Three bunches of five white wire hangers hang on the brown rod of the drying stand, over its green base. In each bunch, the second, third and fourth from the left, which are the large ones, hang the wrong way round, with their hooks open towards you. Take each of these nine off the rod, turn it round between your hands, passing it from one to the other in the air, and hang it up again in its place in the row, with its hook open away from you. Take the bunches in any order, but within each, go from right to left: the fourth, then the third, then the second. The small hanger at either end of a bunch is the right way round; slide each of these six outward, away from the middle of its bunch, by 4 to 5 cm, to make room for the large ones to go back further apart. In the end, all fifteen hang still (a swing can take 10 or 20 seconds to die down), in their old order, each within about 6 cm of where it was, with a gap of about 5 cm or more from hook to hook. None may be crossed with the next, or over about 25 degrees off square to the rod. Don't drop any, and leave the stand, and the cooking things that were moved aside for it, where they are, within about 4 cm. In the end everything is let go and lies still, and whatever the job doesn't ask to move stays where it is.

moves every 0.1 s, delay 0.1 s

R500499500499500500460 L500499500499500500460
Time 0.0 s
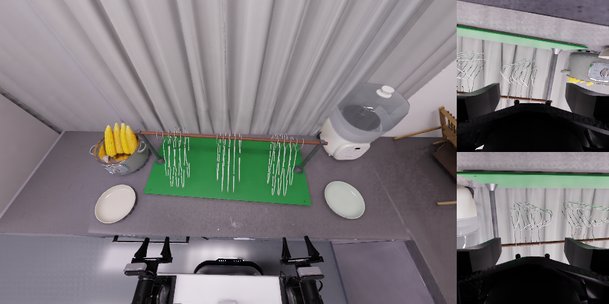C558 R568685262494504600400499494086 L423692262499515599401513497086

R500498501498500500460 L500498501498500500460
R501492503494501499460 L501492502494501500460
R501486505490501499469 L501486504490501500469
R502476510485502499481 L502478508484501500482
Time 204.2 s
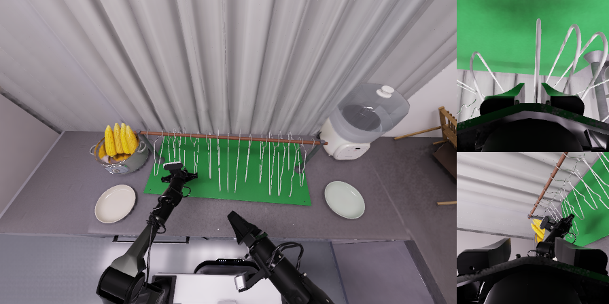C558 R504614270438521575531595499059 L442681338490561578401500487020

hold
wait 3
L499499499500500499480
L500499500500500499480
L500499500500500500492
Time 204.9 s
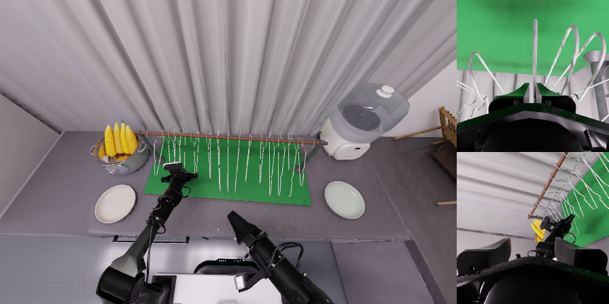C558 R504614270438521575531595499059 L441681338489561578401499487002

hold
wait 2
L501495501
L502490501501501499499
L503485502
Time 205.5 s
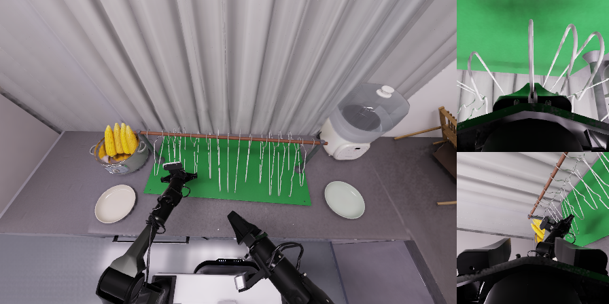C558 R504614270438521575531595499059 L441680338489562578401500487002

L505480503
L505475505501500499499
L506473506
L507475508499500499499
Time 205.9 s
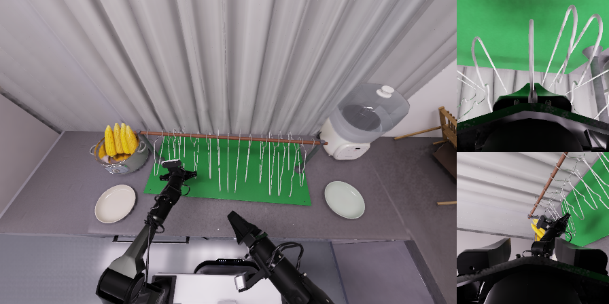C558 R504614270438521575531595499059 L441675338489561578401500486002

L509479509497500499499
L510483509496500499499
L510485509496501499499
L509490510496501499499
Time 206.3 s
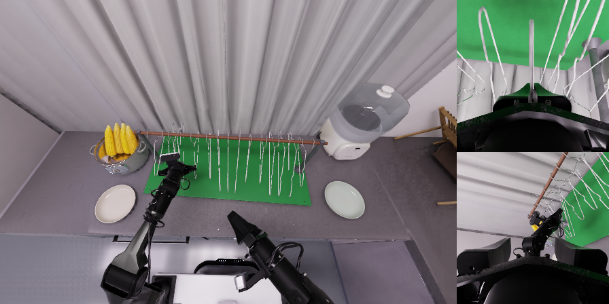C558 R504614270438521575531595499059 L442668341489564576401501484002

L508493511496501499499
L505505512495500499499
L503516513494500499499
L502524509496500499499
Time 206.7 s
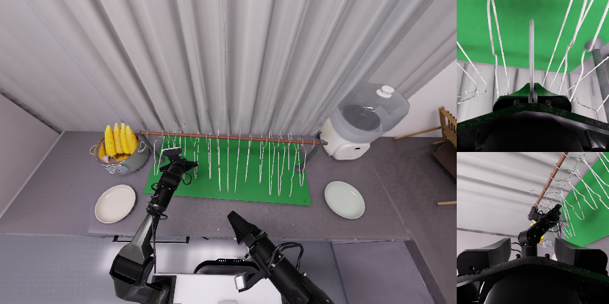C558 R504614270438521575531595499059 L444668344489569571401501484002

L501527505
L501525500502500499499
L502523498504500499499
L503516494506500500499
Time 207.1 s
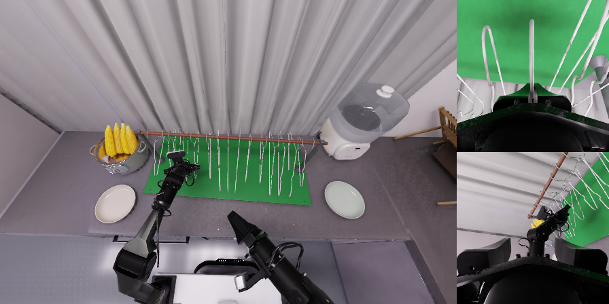C558 R504614270438521575531595499059 L444682343489574566401500484002

L503510492506500500499
L506506486506500500499
L508504482506501500499
L509502475506502501499
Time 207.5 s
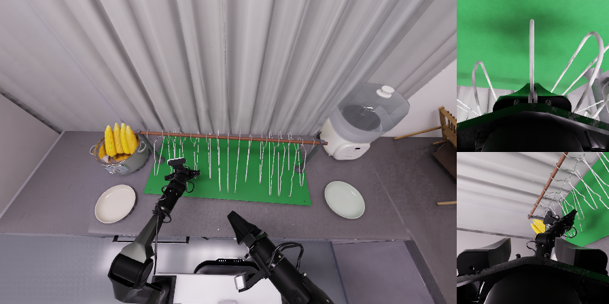C558 R504614270438521575531595499059 L444687338487572568402499482002

L510500471506502501499
L509495462506503502499
L508492456505504504499
L503485448505508508499
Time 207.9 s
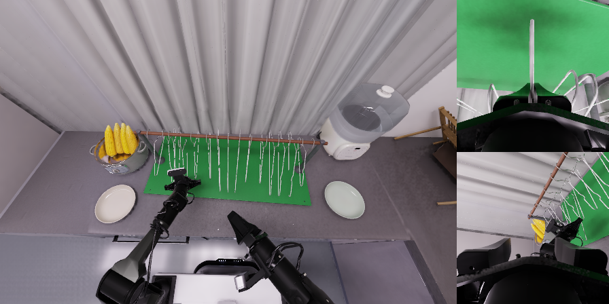C558 R504614270438521575531595499060 L445687327486569571402498483002

L498481444504511511499
L493476441505514515499
L489474440506515518499
L483474441507515523499
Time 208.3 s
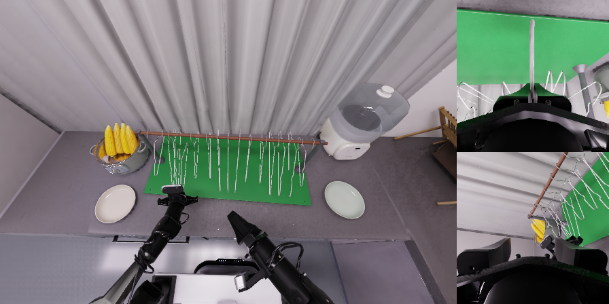C558 R504614270438521575531595499060 L445678308490563577401491494002

L478475444507515527499
L471475451508514532499
L468475457510513536499
L470473468513512537499
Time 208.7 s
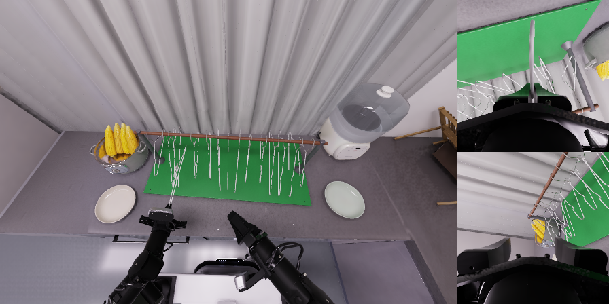C558 R504614270438521575531595499060 L436664286491549587408464511002

L474470478515511537499
L486467492517510536499
L497466503518510534499
L513463513519511532499
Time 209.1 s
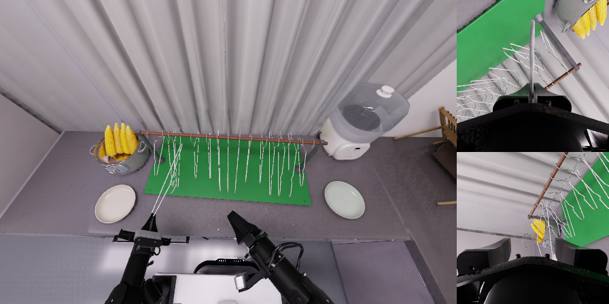C558 R504614270438521575531595499060 L429652278490527596425435511002

L525460518519513531499
L539461522518516529499
L548463524516517528499
L550467525514516525499
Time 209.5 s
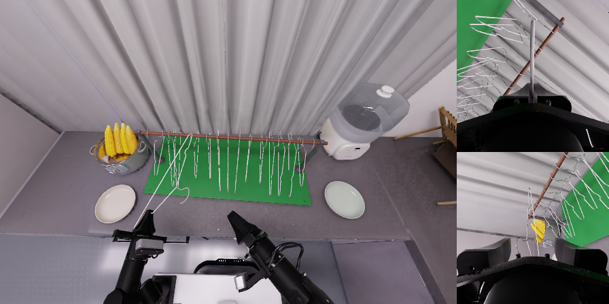C558 R504614270438521575531595499060 L436637280503504600445417505002

L550472525512515523499
L541481522509511519499
L534489519506508515499
L524496517503505510499
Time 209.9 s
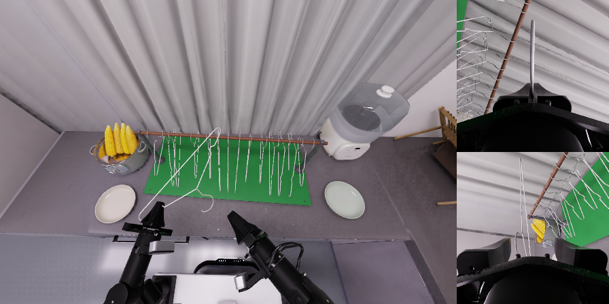C558 R504614270438521575531595499060 L447628283518492598460408500002

L517500515501502507499
L511505515498500505499
L507506514497498503499
L505508515497497502499
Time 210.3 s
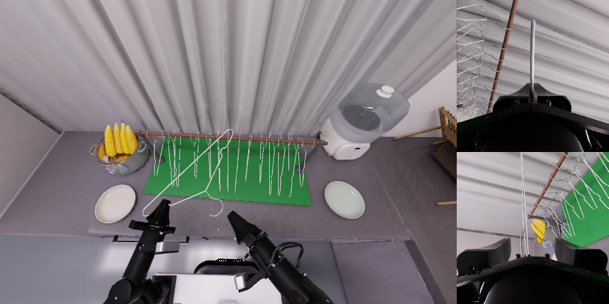C558 R504614270438521575531595499060 L452625284525489596467406497002

L505510515496497502499
L504510515496497501499
L504511515496497502499
L503509513496497501499
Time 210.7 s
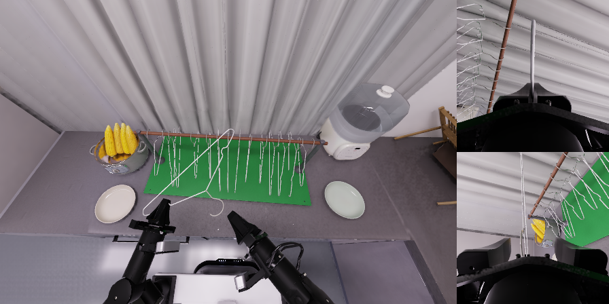C558 R504614270438521575531595499060 L453626285525489596467406498002

L501506509498497501499
L498501504
L497498501
L498498500
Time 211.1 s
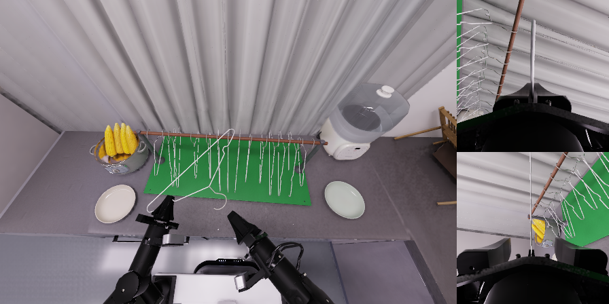C558 R504614270438521575531595499060 L453628288523493597468405500002

hold
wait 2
R499500502
R498500503
R494500509501499500500
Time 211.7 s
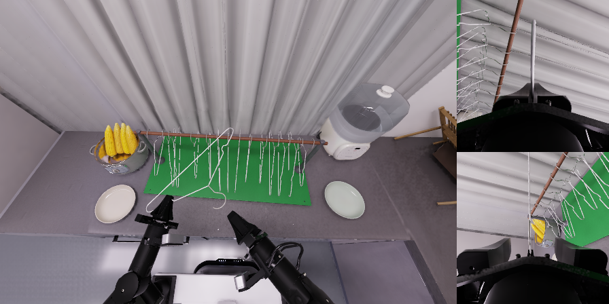C558 R504614270438521575531595499060 L453628288522492597468405500002

R490499514
R484498521502498500500
R480498526503497500500
R477500528503497501500
